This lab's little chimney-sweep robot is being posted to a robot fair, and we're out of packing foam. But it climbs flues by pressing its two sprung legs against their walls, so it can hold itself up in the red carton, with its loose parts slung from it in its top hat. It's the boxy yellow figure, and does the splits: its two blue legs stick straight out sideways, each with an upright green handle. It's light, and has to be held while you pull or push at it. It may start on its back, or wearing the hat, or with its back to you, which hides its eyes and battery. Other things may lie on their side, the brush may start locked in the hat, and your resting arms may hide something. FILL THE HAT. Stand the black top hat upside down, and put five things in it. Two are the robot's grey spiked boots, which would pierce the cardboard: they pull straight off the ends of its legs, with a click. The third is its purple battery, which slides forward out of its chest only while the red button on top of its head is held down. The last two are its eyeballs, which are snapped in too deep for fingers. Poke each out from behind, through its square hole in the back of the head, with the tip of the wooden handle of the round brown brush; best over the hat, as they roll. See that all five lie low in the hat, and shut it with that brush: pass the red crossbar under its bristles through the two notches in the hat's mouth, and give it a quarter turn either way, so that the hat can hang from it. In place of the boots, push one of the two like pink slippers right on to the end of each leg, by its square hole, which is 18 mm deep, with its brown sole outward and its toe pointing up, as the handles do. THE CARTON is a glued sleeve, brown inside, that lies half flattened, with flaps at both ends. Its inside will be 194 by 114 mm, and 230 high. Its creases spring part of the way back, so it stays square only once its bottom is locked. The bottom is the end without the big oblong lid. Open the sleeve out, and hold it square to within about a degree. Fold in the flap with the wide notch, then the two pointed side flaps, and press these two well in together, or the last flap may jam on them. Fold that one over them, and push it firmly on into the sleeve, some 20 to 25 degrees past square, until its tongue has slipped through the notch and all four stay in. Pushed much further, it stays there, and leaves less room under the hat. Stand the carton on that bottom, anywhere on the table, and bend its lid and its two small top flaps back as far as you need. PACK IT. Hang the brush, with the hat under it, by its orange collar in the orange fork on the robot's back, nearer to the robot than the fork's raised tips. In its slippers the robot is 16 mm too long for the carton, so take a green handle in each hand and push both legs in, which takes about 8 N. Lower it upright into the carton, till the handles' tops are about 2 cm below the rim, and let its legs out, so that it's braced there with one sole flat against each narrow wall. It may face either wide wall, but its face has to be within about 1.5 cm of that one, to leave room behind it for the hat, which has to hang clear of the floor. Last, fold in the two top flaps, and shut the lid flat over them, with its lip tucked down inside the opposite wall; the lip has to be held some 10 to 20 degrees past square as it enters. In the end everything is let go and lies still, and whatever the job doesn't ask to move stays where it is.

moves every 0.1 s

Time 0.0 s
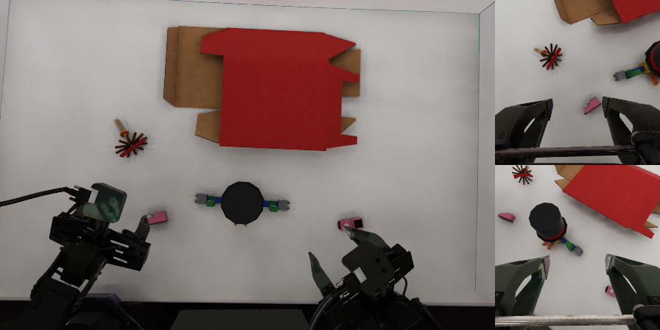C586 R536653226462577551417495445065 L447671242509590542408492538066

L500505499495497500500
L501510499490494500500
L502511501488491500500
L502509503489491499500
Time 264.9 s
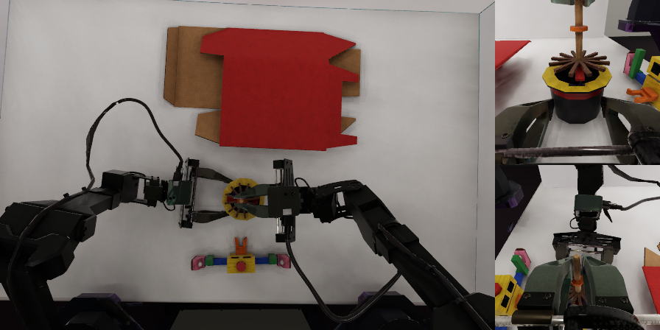C586 R499679244410544498501497400006 L497707245596526488512501599063

R501508501
R501508501
R501509501
R500500500
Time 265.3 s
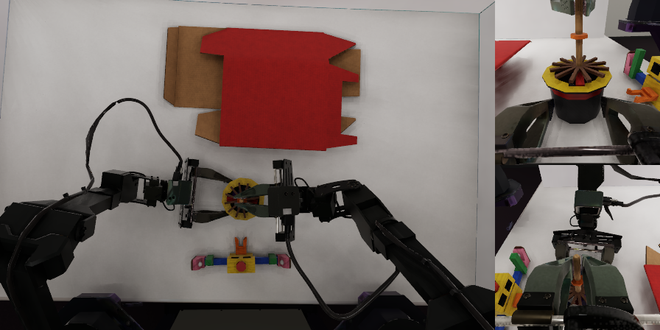C586 R499680244410543498501497400006 L496707245596526488512501599063

R500500500
R500499500
hold
R500498499
hold
R500498500
R500498500
R500497500
R500496501502500499494
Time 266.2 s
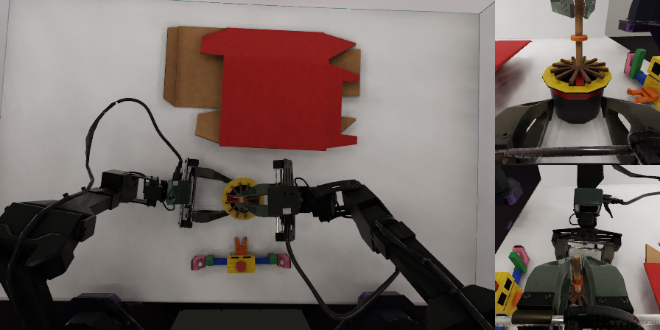C586 R499681244410544498501497400006 L496707245596526488512501599063

R500496502
R500495501
R499495500
R500495501
R500496500
R500495500
R499495501
R500496500
R500496500
R500496500
R500496500
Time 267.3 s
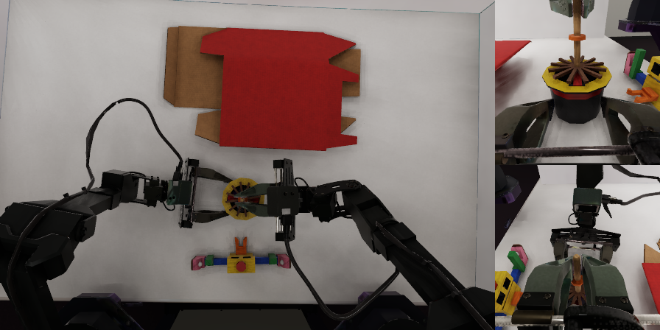C586 R499681244411545499501498400006 L497707245596526488512501599062

R500496500
R500497501
hold
R500501500
R500503500
R500505500
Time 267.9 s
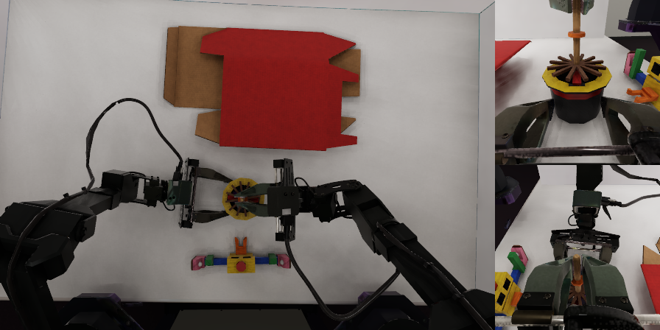C586 R499680244410544499501499400006 L497707245596526488512501599062

R500508500
R500511499
R500511499
R500511500
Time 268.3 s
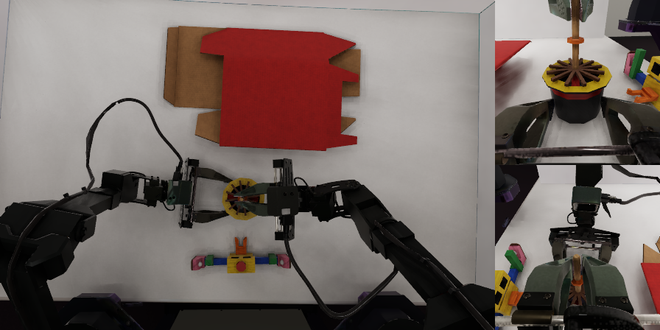C586 R499682245410544499501499400006 L497707245596526488512501599062

R501511499
R500500500
R500500500500500500494
hold
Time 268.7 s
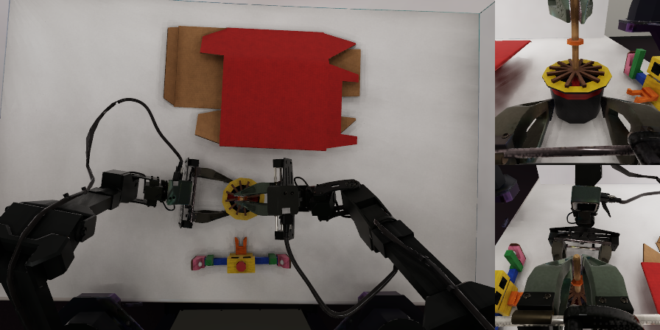C586 R499682245410544499500499400006 L497707245596526488512501599062

hold
hold
R500503499
R500506499
R500506498
